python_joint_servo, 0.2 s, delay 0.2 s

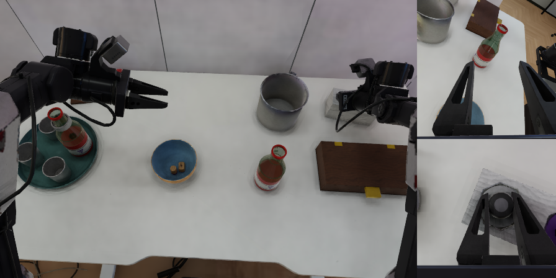R joints -7 147 -100 0 13 -14, 590 -373 81, 70 13 -70, 19 -98 1, 24. L joints -9 126 -98 25 -72 25, 415 106 286, 4 -96 -26, -89 -15 43, 47. Camera 52 -4 790, 48 2 -88, 4 -100 0
right.servo_j([-0.127, 2.569, -1.740, 0.006, 0.229, -0.238])
right.gripper.move(0.024)
left.servo_j([-0.148, 2.198, -1.715, 0.442, -1.257, 0.439])
left.gripper.move(0.047)

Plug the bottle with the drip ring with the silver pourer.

right.servo_j([-0.127, 2.512, -1.907, 0.244, 0.231, -0.237])
right.gripper.move(0.000)
left.servo_j([-0.149, 2.191, -1.710, 0.444, -1.255, 0.441])
left.gripper.move(0.048)
